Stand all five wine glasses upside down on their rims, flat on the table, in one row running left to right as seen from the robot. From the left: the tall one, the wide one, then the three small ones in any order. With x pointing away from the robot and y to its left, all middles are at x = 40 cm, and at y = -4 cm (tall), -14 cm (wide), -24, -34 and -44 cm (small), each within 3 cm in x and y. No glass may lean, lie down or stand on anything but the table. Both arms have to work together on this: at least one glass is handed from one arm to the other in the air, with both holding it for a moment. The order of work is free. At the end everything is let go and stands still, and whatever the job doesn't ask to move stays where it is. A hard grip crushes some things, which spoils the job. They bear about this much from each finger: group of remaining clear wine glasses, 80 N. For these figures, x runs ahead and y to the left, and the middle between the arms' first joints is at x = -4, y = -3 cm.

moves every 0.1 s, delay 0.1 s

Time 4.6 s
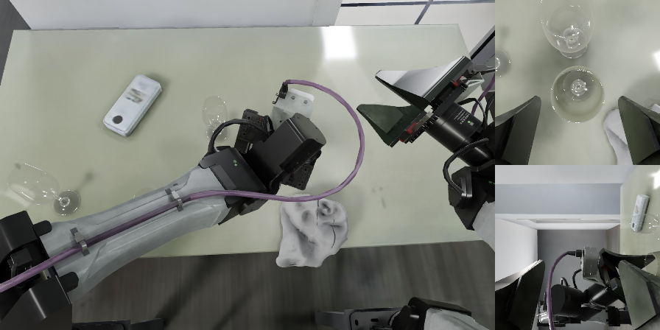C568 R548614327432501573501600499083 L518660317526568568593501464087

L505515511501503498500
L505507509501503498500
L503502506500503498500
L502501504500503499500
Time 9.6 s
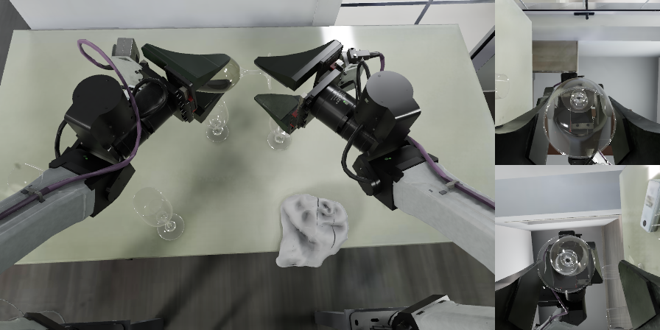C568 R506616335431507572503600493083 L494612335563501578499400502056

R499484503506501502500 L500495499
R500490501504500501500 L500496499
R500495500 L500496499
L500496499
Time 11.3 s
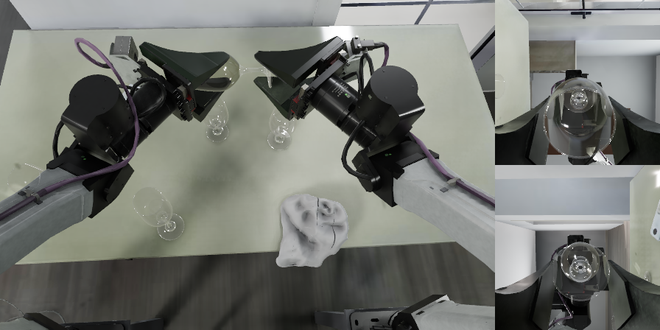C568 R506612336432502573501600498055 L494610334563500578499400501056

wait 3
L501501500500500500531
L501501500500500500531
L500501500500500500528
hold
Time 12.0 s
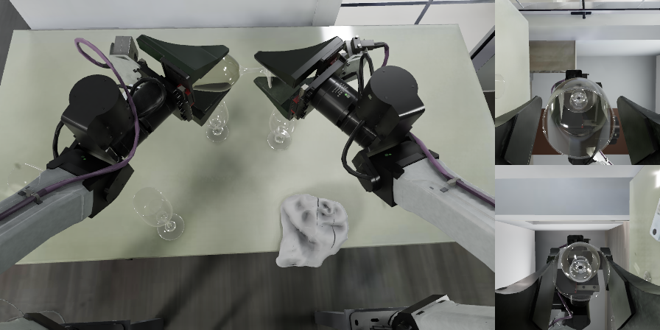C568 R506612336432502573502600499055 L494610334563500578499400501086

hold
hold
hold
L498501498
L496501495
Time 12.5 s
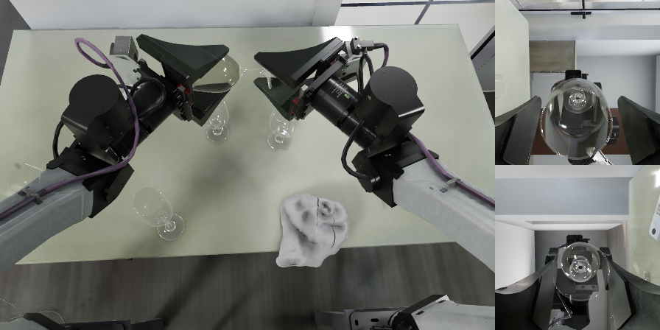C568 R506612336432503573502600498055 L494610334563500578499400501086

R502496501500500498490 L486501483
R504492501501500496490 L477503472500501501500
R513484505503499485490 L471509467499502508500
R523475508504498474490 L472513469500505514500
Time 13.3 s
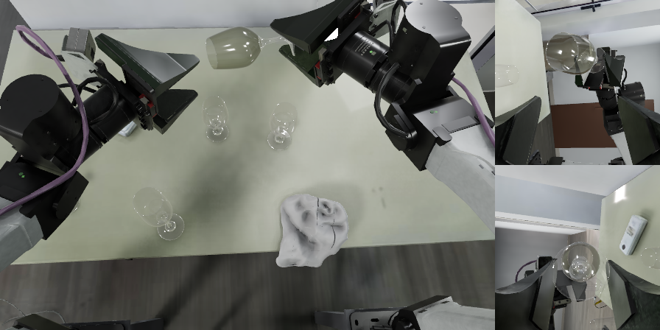C568 R516600344438518576541591512055 L484602326566508575524404489086

R546526498499493442490 L505548509501519556500
R549536502497494441490 L502565508499519558500
R553550504497496440490 L499585506498519559500
R558556503498497440490 L499595506499518559500
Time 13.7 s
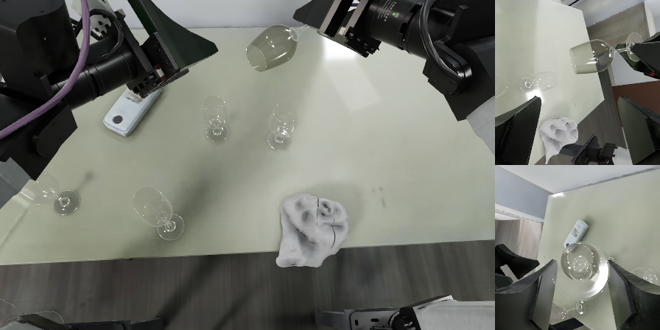C568 R526601348449541575579557522055 L486606332566535566564427475086

R557565502499498444490 L496600507500517559500
R554568504500498448490 L492598510502517559500
R542571503500498460490 L490586512504516554500
R533573503499499471490 L488576512505514549500
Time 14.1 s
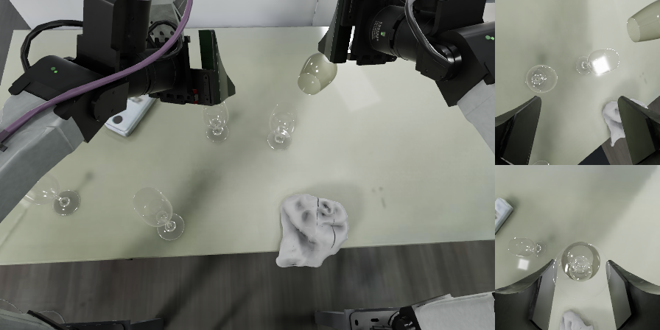C568 R541622349473561575596513524055 L489631335551564558586468460086

R519563504502499483490 L486556508504510537500
R510551508505499491490 L487540506502507527500
R505538510507499495490 L488525504500504518500
R502529511507499498490 L491519503499502512500
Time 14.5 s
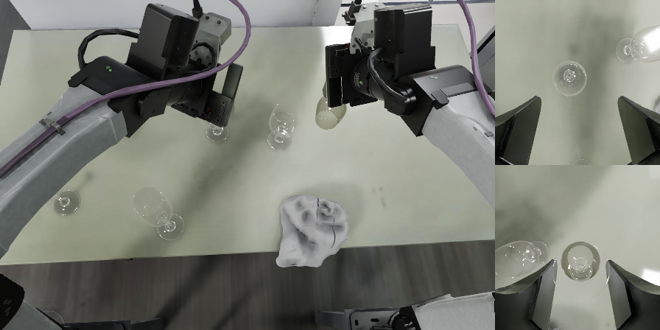C568 R546645347481567572597501525055 L486642337537573557587493452086

R501515511506500499490 L494519500498502509500
R500508509504500499490 L495522497496502508500
R501503507503500498490 L496522497496502507500
R502504504 L497522496496501506500
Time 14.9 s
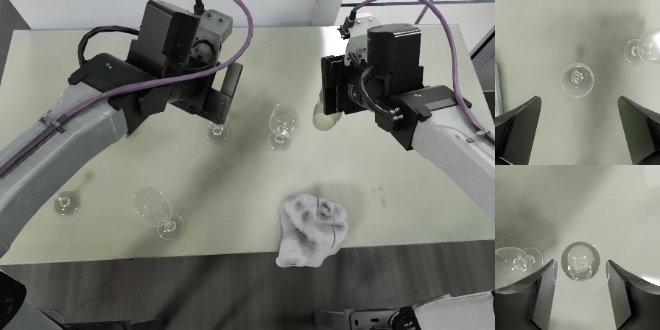C568 R546648349480562576597500525055 L485641338535573558587497451086

R502506501 L498520496496501505500
R503507499 L498515496496501504500
R503507499498500498490 L498510497497500503500
R503508498498500498490 L498506498
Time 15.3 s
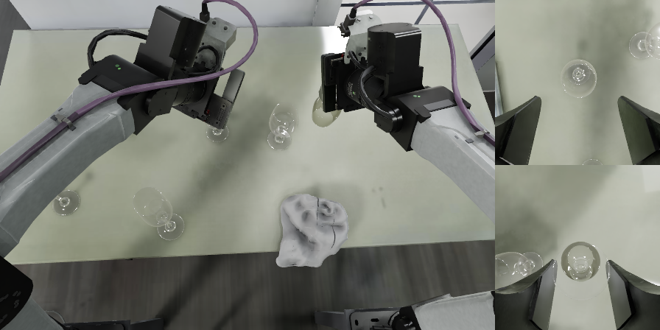C568 R545648350480561577597500525055 L485646337533576556587499450086

R503507498498500498490 L499502499
R502506499
R502503499
hold
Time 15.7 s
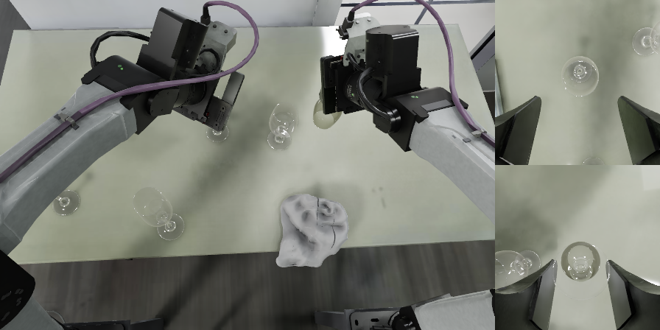C568 R546650350481562576597499526055 L484647337532577555587499451086

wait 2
R501503499 L502510502
R501506499 L504520505
R501510499 L505531508
R500511501 L507538512
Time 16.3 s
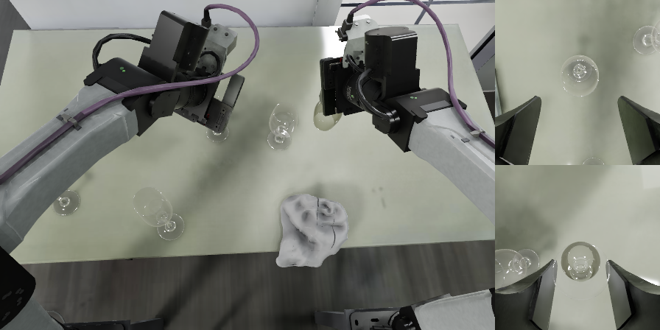C568 R546651349481564575597498526055 L485651337531578554587499450086

R500510503 L509537515
R500508504 L510533516503500497500
R500505504 L509524516504500497500
R500504504501500500490 L508519514505500497500
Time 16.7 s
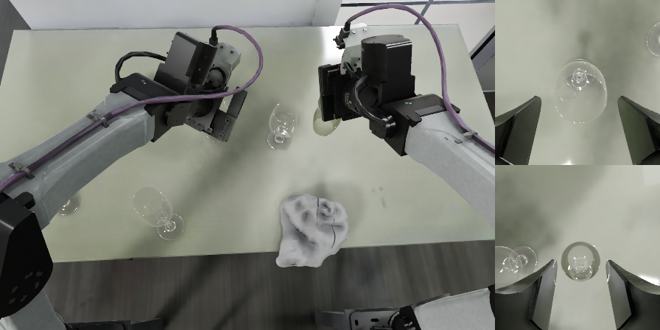C568 R546654349481564575597498526055 L486663339530580552587499450086

R500505503 L507511512504500497500
R500505502 L506507510504500497500
R500505501 L505504508503500498500
R500505501 L504503506503500498500
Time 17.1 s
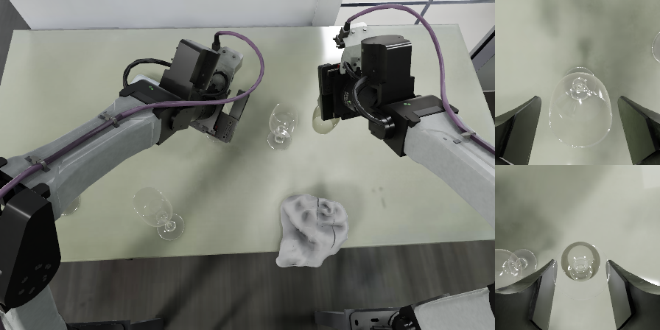C568 R546654349481563575597498526055 L487665341531578554587499450086

R500505501 L503503505
R501505500 L503503504
R501505499 L502503504
R501505498 L502504503
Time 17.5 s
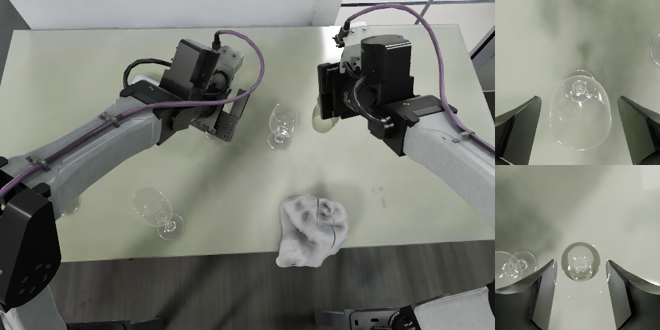C568 R546654350481562576597498526055 L487665341532577555587499450086

R501505498 L502504503
R501505498 L501503502
R501505498
R501505498
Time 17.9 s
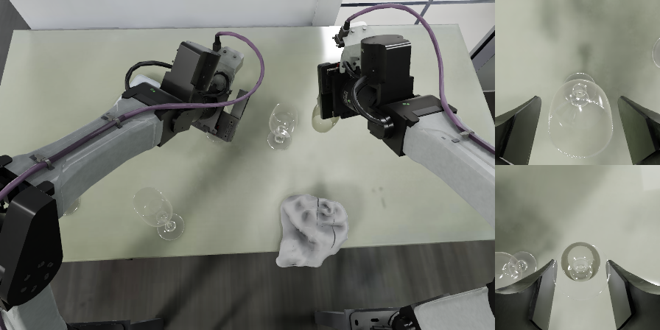C568 R546654350481562576597498526055 L487666342532577555587499450086

R501505498
R501505497
R501504497
R501504497498500500528 L500500499499500500460
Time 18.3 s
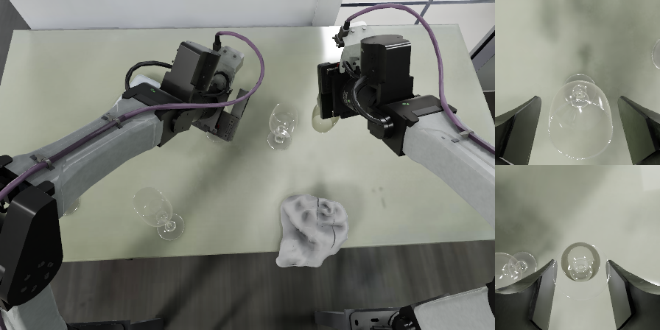C568 R546654350481562576597498526055 L488666342532577556587499450086

R501504497498500500528 L500499499499500500460
R501504497498500500525 L500500499499500500460
R500495498 L500500499499500500460
R499487502504500501500 L500499499499500500460
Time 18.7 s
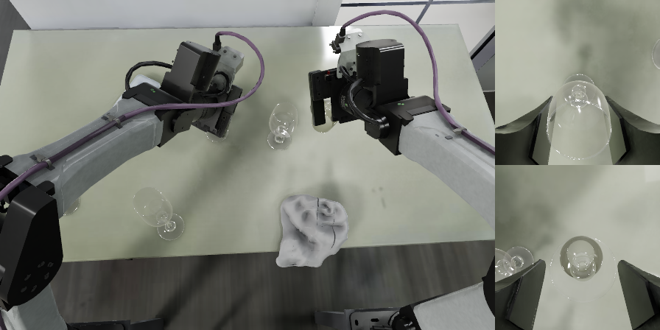C568 R546659349482566573597498526081 L488666342532577556587499450052

R499487502504500501500 L500499499499500500460
R499487502504500501500
R500484500504500501500 L500496499
R500482498504500501500 L500493499
R503472489503500502500 L499476499499500499490
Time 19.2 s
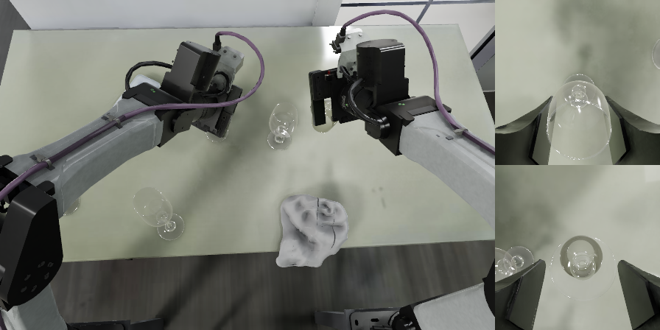C568 R546657349481565574597498526081 L487666342532577556587499450052

R505466480 L500459499
R502456474499500508500 L502437498498497489490
R496450472497500514500 L504420498498494480490
R485448476494502527500 L507410492495491467490
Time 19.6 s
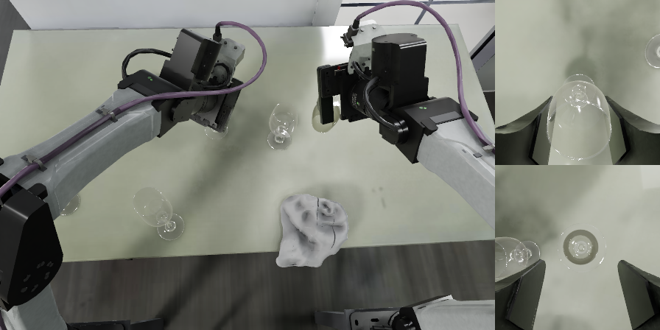C568 R547646343480563575597500526081 L489658341534578553588495452052

R475444481492503539500 L507400489493489457490
R466441484491503549500 L510395488492487450490
R461439483490502554500 L515394486492487446490
R457441483490502557500 L519407485491488444490
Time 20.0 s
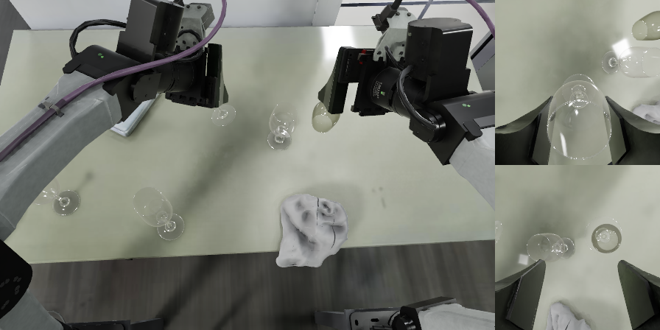C568 R542632338462557573591537518081 L489636340552567553585458469052

R456441484491502559500 L521420485492488442490
R456450486493502560500 L519441486492489442490
R458461487493502560500 L518452489493488441490
R460468490494502560500 L517451493496488441490
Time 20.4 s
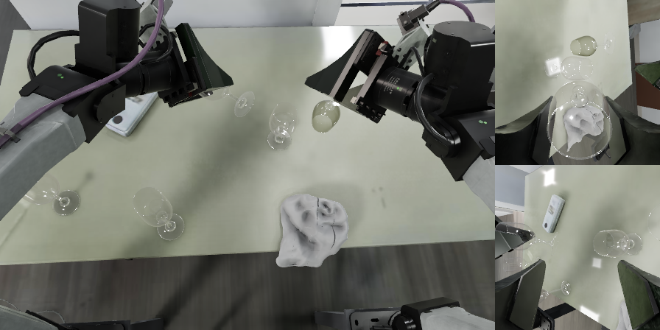C568 R531624333443541571562579505081 L493628335569546556559419494052

R461464492497502560500 L515443495500487441490
R462458495501501552500 L512433498505489448490
R464451498505500545500 L508428498509490454490
R465453508507500532500 L506428499513493466490
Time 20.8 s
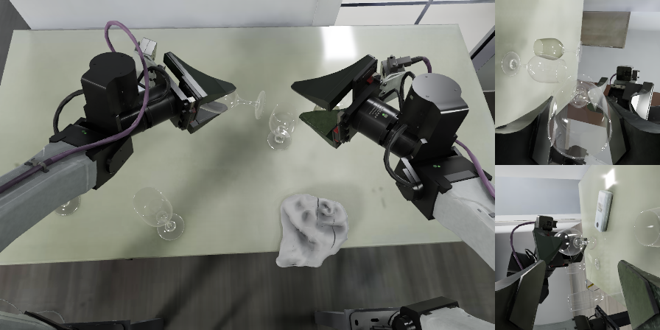C568 R520623330433518572520598494081 L496628335574523564520403512052

R466466514506500521500 L502438499513496476490
R467477518504501513500 L498448499512497484490
R468477521504502509500 L497458498511498489490
R476473519506502508500 L496465497510498492490
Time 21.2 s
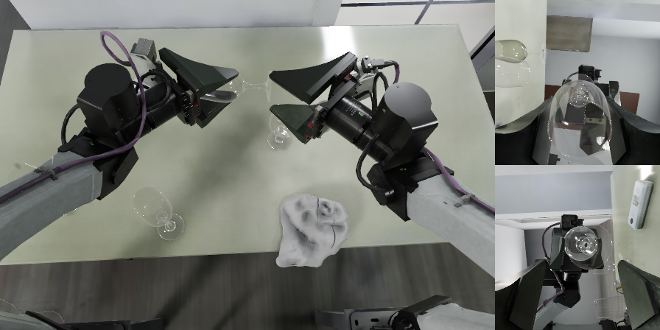C568 R510621332431510571507599493081 L497621335574510567505401509052

R484475516506502507500 L496468497509498494490
R492480511505502506500 L497471497509499495490
R495482509505502505500 L498475497508499496490
R495482507505501505500 L499484498506500497490
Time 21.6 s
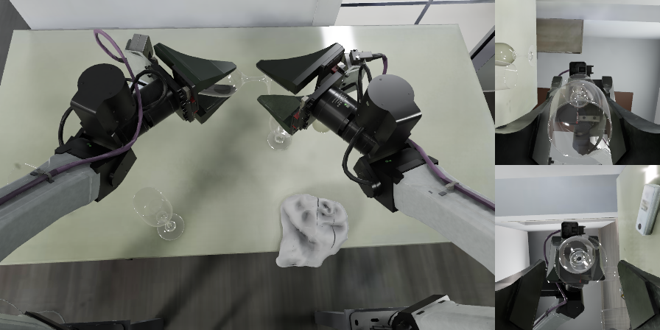C568 R507619335432508573506600494081 L496614335573502568500400503052

R494482506505500505500 L499494499
R495484506504500504500
R495485506504500504500
R496487505503500504500
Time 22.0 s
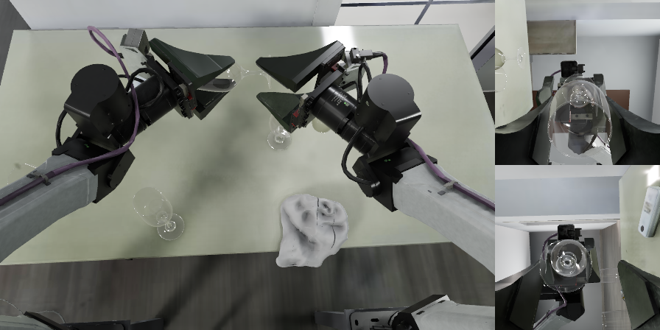C568 R506617336432506573504600496081 L496612334573499568499400500052

R497490503502500503500 L500503500
R498494501 L500503500
R499497500 L500503500
L500503500
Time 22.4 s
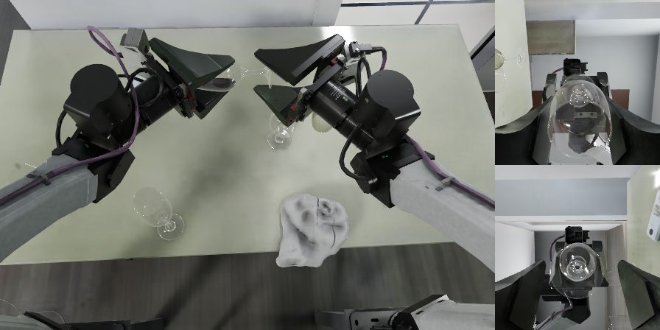C568 R506614336432502573501600498081 L496612334573499568499400500052

L500503500
L500503500
L500503500
L501503500
R500501500500500500460 L501503500
R500501500500500500460 L500503500
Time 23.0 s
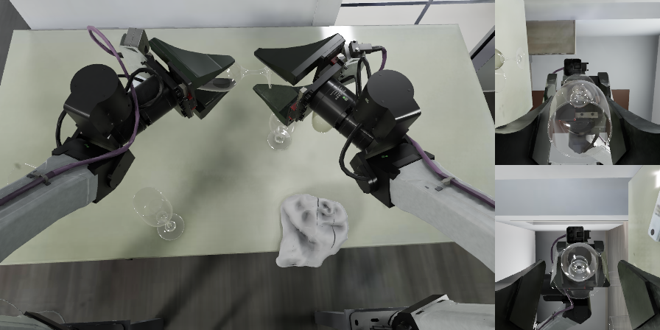C568 R506614336432502573501600498066 L496612334573499568499400500052

R500502500500500500460 L500502500
R500502500500500499460
R500502500500500499460
R500502500500500499460
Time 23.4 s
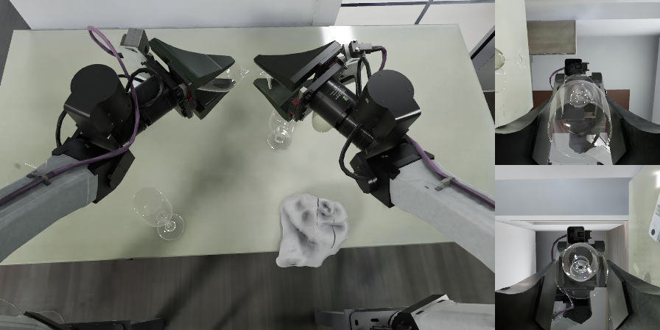C568 R506614337432502573501600498051 L496612334573499568499400500052

hold
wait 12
L500501501499499501535
L500501501499499501535
L500501500499500501531
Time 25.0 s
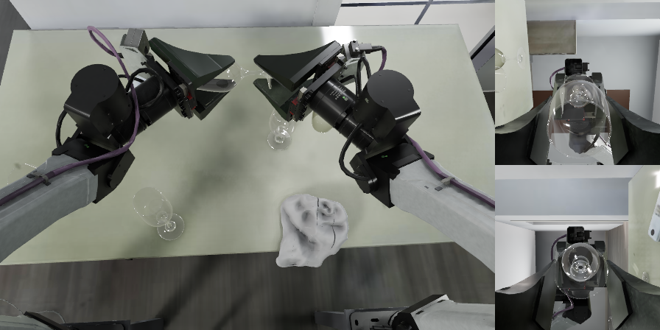C568 R505615337432503573502600498051 L496613334573500568499400501085

R500498499
R501495499 L500498500
R501495499 L500497500
R501495499 L500497500
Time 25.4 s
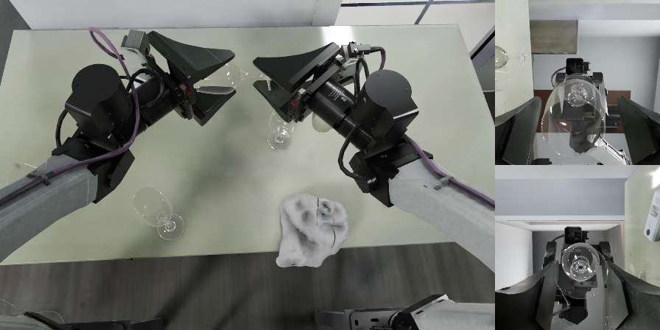C568 R505615337432504573503600498051 L496613334573501568500400502086

R500495499 L498497498
R501495499 L495497495
R501496499 L484499486
R500496499 L475502476
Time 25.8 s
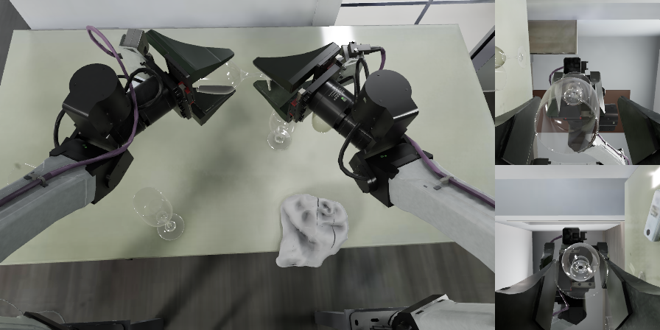C568 R505615337432504573503600498051 L495611333573499568499400500086

R504496500500500500490 L473507472502502507500
R509496500500500498490 L478507473505505512500
R528497504500501487490 L500509483510510524500
R546497506499502477490 L517516492513514535500
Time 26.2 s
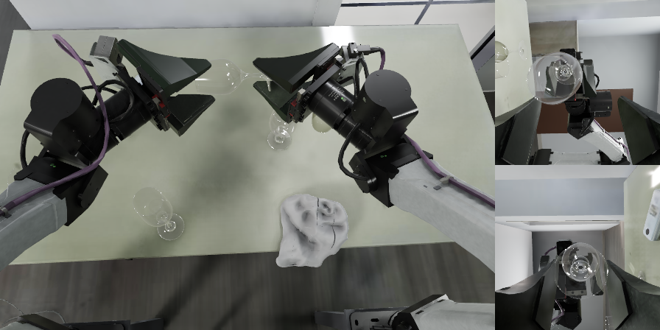C568 R507617337433507574505600495051 L488608325573501568506400494086

R569492509501503466490 L531519502516516543500
R577493506501502458490 L538518506518518547500
R579505502497500452490 L540533507517518551500
R580518498492499449490 L536547509516516554500
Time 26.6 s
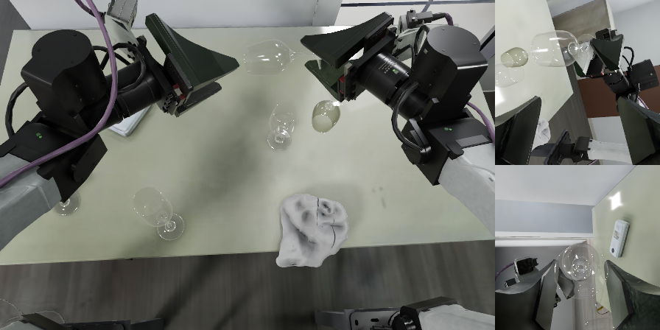C568 R532610346448524582537593497051 L499604326580516558539413470086

R581527496488499448490 L532566512516514555500
R583531496487499448490 L528577514517513555500
R586542500485501448490 L526588515518512555500
R590549501485502448490 L525591516519513555500
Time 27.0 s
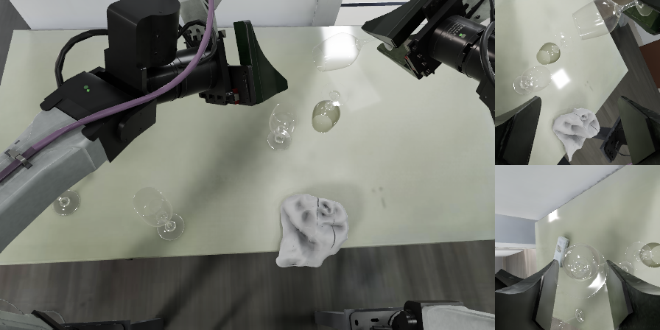C568 R557609349469546583575565492051 L512618328574543552567447448086

R592560501485503448490 L520582516518512550500
R593565503487503448490 L516571517518511545500
R582569504490502455490 L505550515514507533500
R571574504491502461490 L499535514510504524500
